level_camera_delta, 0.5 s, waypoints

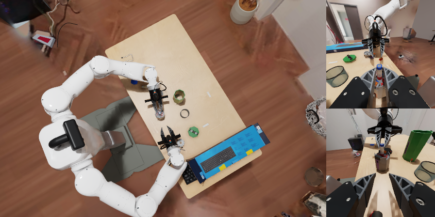R 13 1338 53, -30 51 81, 94 0 35, 36. L -23 1306 157, 21 34 -92, -98 1 -22, 14. Camera 1407, 0 99 14, 100 0 0

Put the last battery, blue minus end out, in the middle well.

R500500500500500500499 L500509500500500500486
